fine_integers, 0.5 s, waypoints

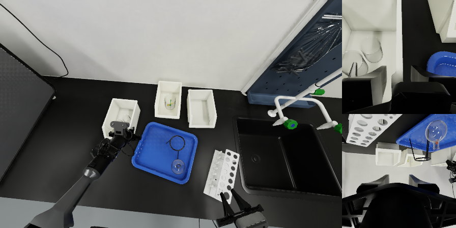R 237 -230 219, 86 29 -41, -32 95 0, 39. L 504 236 111, 76 -4 -65, -3 -100 2, 33. Camera 280 -5 776, 45 2 -89, 7 -100 1
23683,-23013,21897,-3261,19782,2112,3876,50367,23595,11137,28275,-332,12993,3321

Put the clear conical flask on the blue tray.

23694,-23018,21902,-3261,19772,2106,3942,47819,24932,14937,28954,-1375,12651,3374
